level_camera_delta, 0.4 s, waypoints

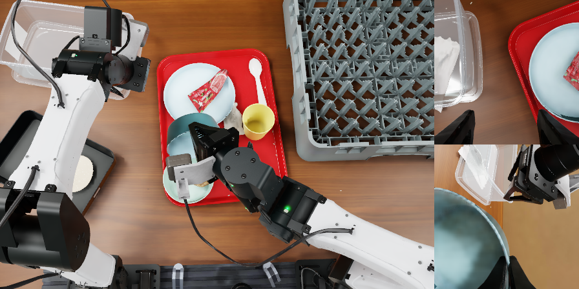R -35 642 231, -59 34 74, -1 -91 41, 4. L -173 707 388, 9 87 48, 96 5 -27, 49. Camera 891, 1 95 30, 100 -1 0

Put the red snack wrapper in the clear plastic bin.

R569500512484521508497 L534528495493514500501
